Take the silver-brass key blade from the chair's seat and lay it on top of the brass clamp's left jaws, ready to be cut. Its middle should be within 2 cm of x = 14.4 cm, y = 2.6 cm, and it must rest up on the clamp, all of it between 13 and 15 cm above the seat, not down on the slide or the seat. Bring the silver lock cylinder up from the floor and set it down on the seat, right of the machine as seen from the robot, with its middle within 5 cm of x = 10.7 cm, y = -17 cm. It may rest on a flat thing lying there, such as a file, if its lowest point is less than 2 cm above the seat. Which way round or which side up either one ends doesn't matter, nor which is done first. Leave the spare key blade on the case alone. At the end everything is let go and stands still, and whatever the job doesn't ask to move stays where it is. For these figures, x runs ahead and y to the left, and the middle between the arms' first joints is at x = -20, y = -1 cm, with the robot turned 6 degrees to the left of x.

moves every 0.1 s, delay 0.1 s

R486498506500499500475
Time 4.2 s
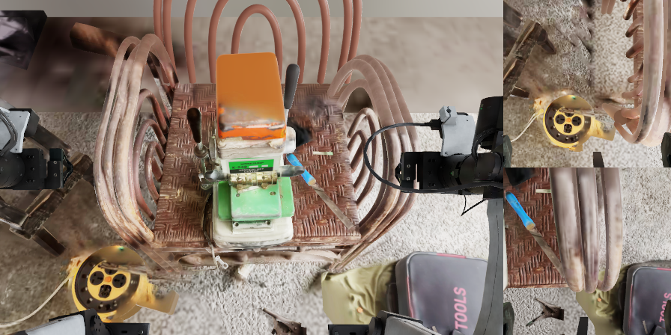C561 R579642329498588548600502499093 L402642331499587549600501501098

R473496513500498501475
R473495513500498501486
R472494516
R472493517501502501500
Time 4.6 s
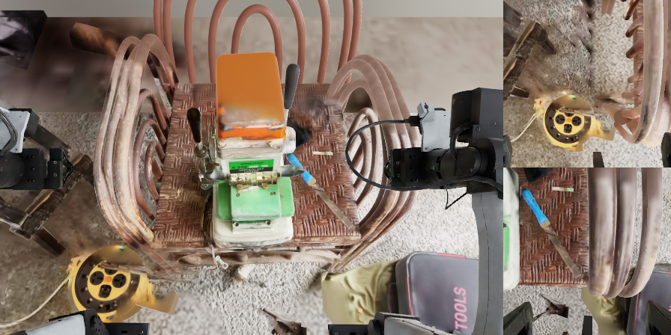C561 R570643332495589546600504504074 L402642331499587549600501501098

R465492521
R474493517502503501500
R477497519501504501500
R477500522501504500500
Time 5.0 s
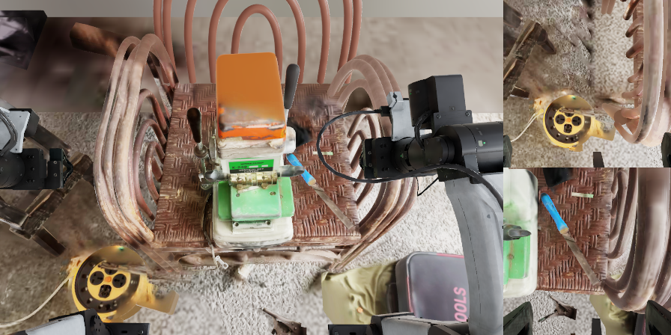C561 R558643337493589544600504507074 L402642331499587549600501501098

R472501528502504500500
R474508533502503500500
R482512536502505499500
R488514539502505499500
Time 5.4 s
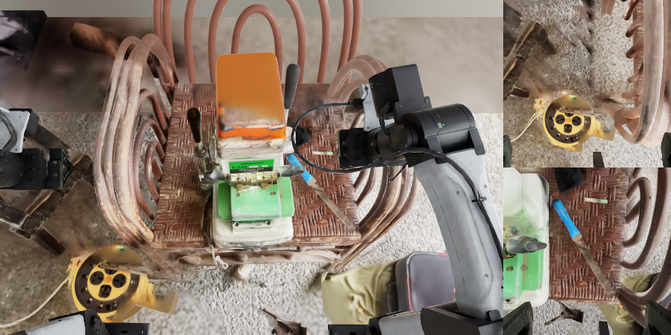C561 R549649346494591542600504506074 L402642331499587549600501501098

R492516541503504498500
R495518541503504498500
R498519541503504498500
R499513532503503499500
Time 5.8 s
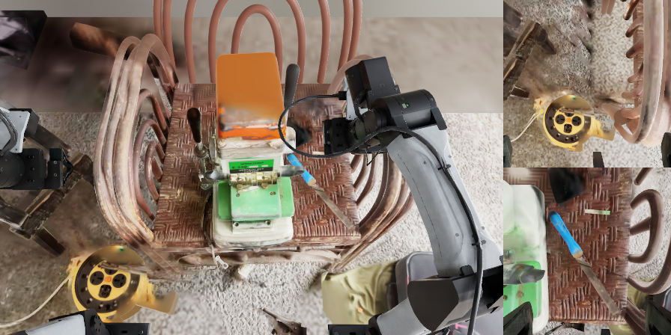C561 R547658357497592540600502504074 L402642331499587549600501501098

R500514531503503499500
R500515533504503499500
R500521537503503499500
R500518531502503499500
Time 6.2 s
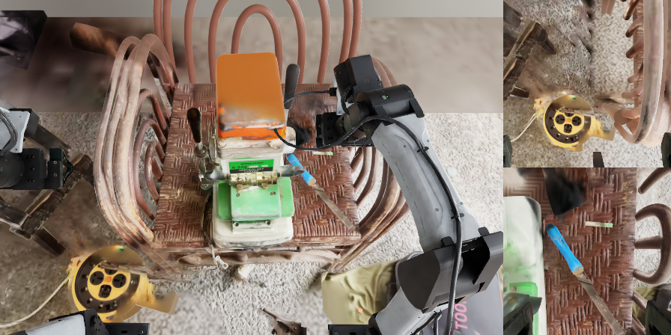C561 R545664364498591540600501504074 L402642331499587549600501501098

R501519530502503500500
R500518531503503500500
R500522535503504500500
R500518529502503500500
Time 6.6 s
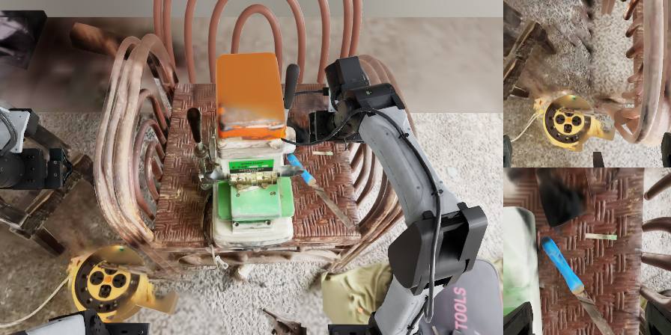C561 R544674372498592538600501502074 L402642331499587549600501501098

R501522526502504500500
R502524525502504500500
R502530527502504500500
R503527521500503500500
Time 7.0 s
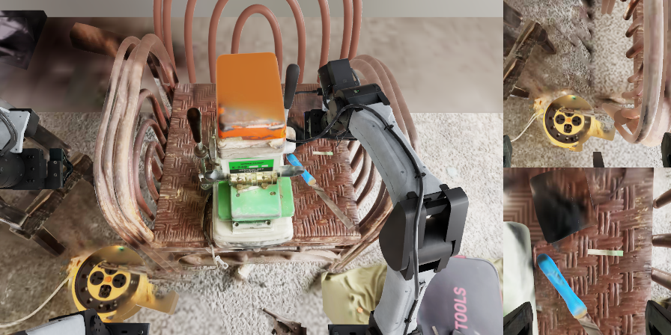C561 R544681378499592539600501501074 L402642331499587549600501501098

R506532515499503500500
R508535510499504499500
R509540508499504499500
R508537506498503499500
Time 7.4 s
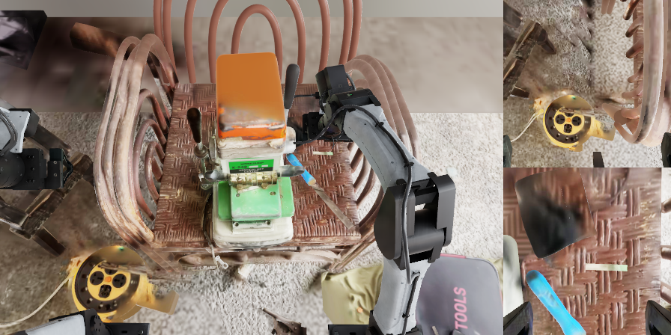C561 R545691381500593537600501499074 L402642331499587549600501501098

R507533505499503499500
R507526505
R506523505
R506522504
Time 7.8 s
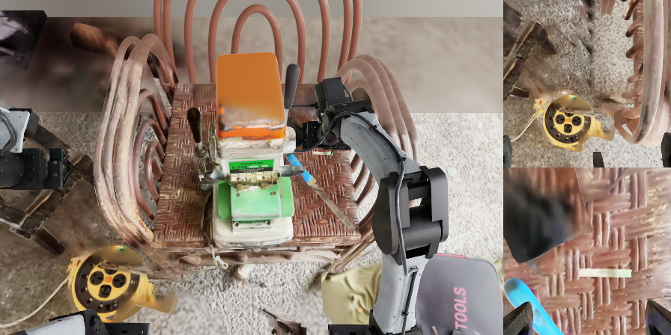C561 R546700381500593536600501498074 L402642331499587549600501501098

R506519504
R505518502499502499500
R505516502
R505516501
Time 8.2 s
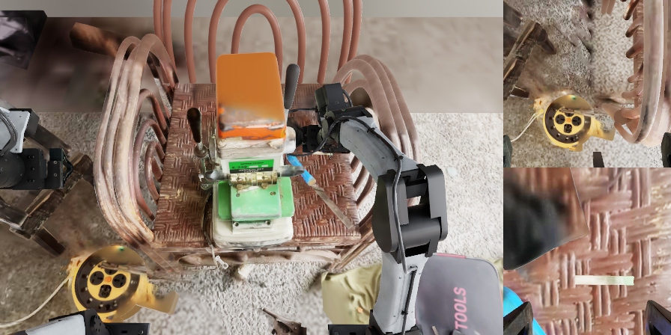C561 R547703382500593537600501497074 L402642331499587549600501501098

R505517500498502499500
R506518499498502499500
R505515499498502499500
R505512499
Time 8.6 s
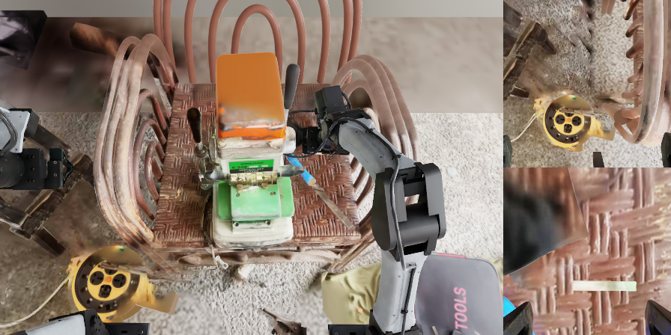C561 R547706382500593537600501497074 L402642331499587549600501501098

R504508499
R504507499
R504508499
R504508498
R504507498
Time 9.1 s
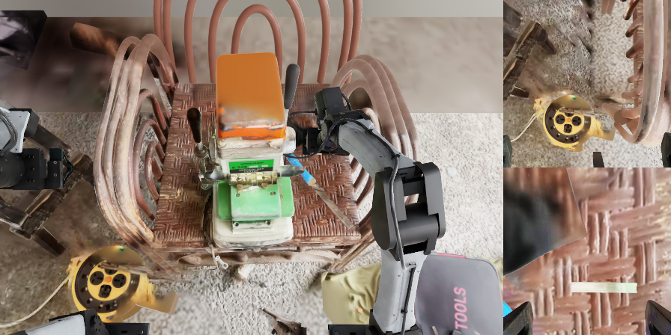C561 R548708383501593536600501496074 L402642331499587549600501501098

R503504498
R502502499
hold
hold
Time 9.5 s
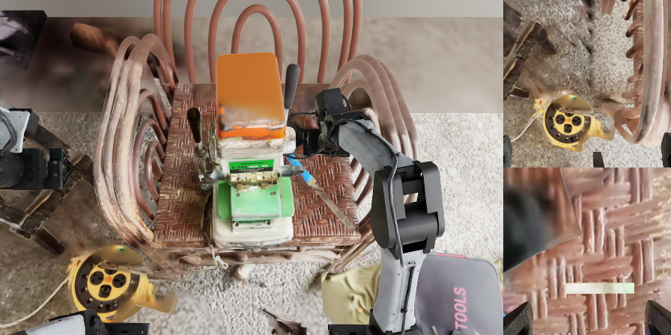C561 R548708383502593536600500495074 L402642331499587549600501501098

hold
R503506502
R505510504
R507513506
R505509506
R502506505
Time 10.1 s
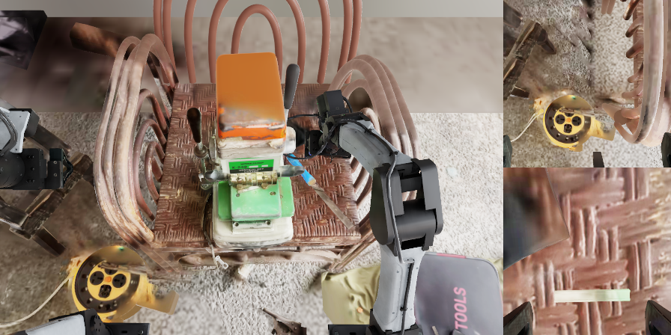C561 R551712383503594534600500493074 L402642331499587549600501501098

R499505504
R497506503
R497508502
R498509502
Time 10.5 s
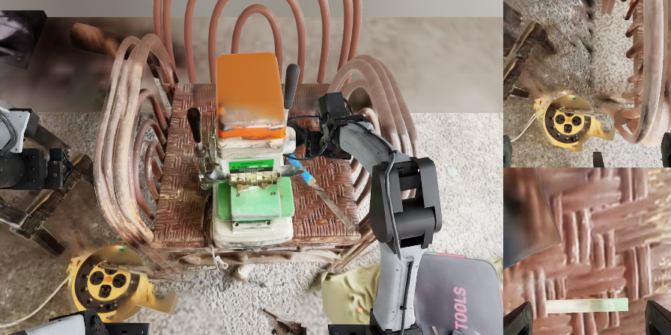C561 R551714384503594535600500493074 L402642331499587549600501501098

R497505502
R497502502
R498501501
R498501501
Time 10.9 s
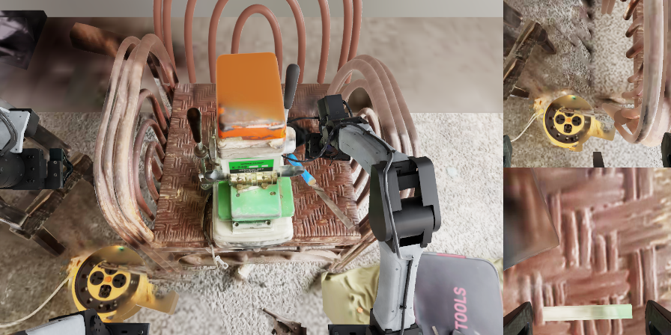C561 R551716384503593536600500493074 L402642331499587549600501501098

R498501500
R498501500
R498501500
R498501500
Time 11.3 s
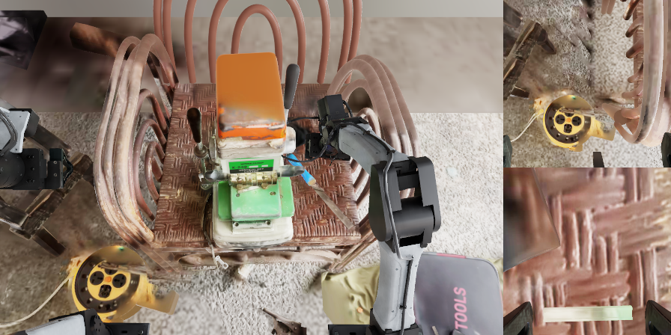C561 R551715384502593536600500494074 L402642331499587549600501501098

R498501500
R498501499
R498501499
R498501499
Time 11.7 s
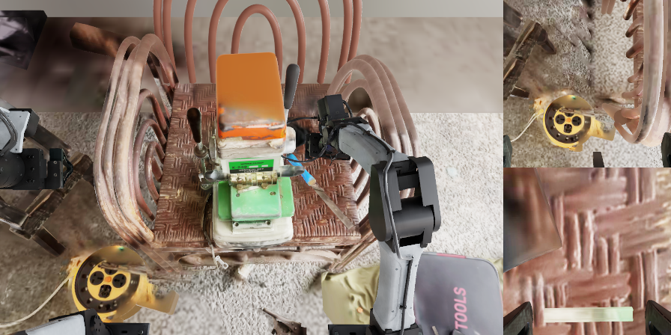C561 R551716384502593536600500495074 L402642331499587549600501501098

hold
R500501499499501500475
R500501499499501500475
R500501499499501500486
R500501498499501500494
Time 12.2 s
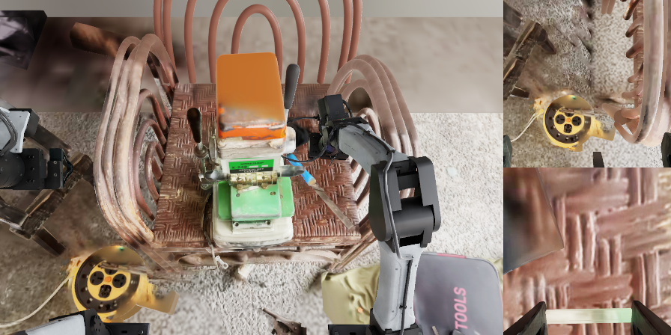C561 R550716385502593536600500495055 L402642331499587549600501501098

R501501499499501500494
R501501499499501500494
R501501499499501500504
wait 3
R499486498500500500500
R498471498501500500500
R496449494505500500500
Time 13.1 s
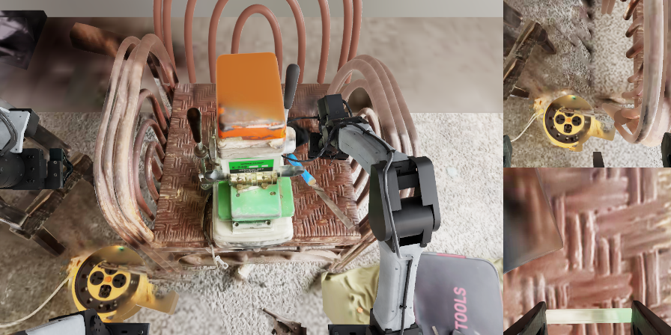C561 R551715382503595532600499494055 L402642331499587549600501501098

R495428492509500500500
R494430498512500500500
R492420494516499500500
R493420487517500499500
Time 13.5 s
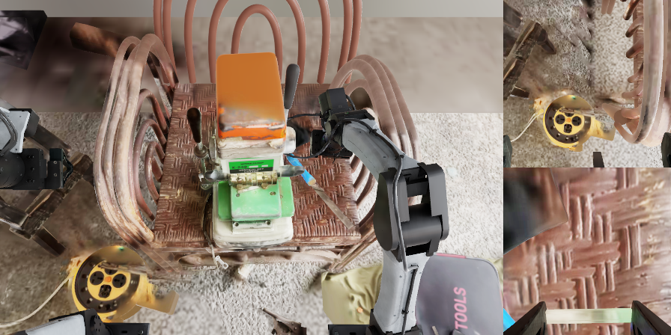C561 R549703380502593536600500494055 L402642331499587549600501501098

R495420473518500499500
R497419464520500499500
R499425456522500500500
R500432452523500500500
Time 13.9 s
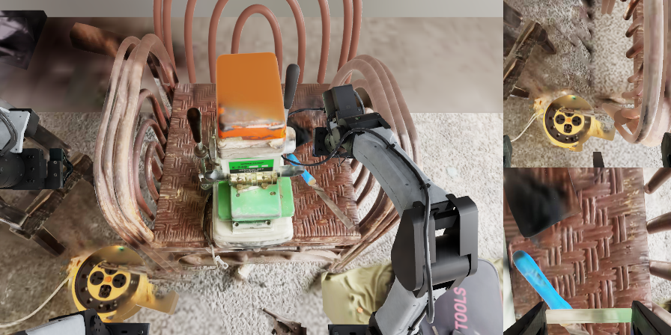C561 R548682365501588548600501495055 L402642331499587549600501501098

R498447456523500500500
R494456463524500501500
R493463470524500501500
R487470473525500501500
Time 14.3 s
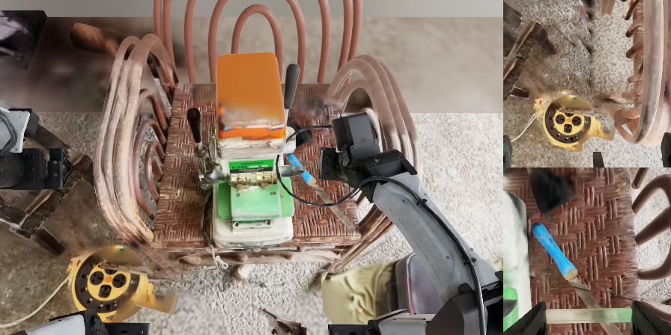C561 R547675348500580559600501498055 L402642331499587549600501501098

R482472475527500501500
R483474482525500502500
R480476487526501503500
R476478491527502503500
